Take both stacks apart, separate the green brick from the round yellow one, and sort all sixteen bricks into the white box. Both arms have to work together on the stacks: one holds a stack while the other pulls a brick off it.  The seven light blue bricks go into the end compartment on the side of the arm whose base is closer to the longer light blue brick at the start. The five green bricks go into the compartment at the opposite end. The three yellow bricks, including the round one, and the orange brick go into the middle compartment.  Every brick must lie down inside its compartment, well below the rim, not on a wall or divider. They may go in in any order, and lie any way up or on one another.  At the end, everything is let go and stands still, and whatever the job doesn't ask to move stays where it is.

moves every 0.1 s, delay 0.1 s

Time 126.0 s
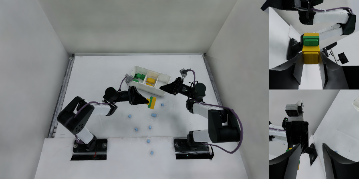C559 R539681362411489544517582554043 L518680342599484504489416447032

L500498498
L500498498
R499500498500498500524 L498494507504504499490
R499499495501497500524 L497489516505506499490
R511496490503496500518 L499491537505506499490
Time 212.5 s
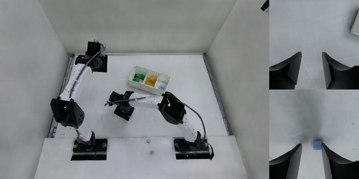C559 R490735337482598507539501592039 L446679396499576565599509491044

R503497507503501500500
R503498506503501500500
R502497504
R500497503
R499496503
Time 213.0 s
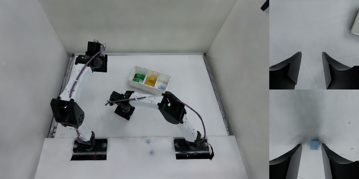C559 R491735338483598508540500591039 L446679396499576565599509492044

R499496503
R499496503
R499496502
R499496502
R500496502
R499495501
R499496501
R500493508503499502460
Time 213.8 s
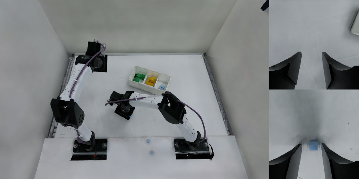C559 R491736339483598509541499591039 L446680396498576565599509492044

R501490515504499503460
R504490513503499502473
R507491508502498500486
R509474501501495499486
R510458497499493499486
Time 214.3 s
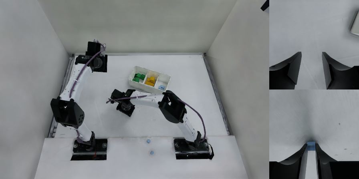C559 R492736342483598510542498591014 L446680396498576565599509492044

R521446502497490500490
R527436511496488502490
R541432525496488504490
R552433534497488504490
R558439538497488504490
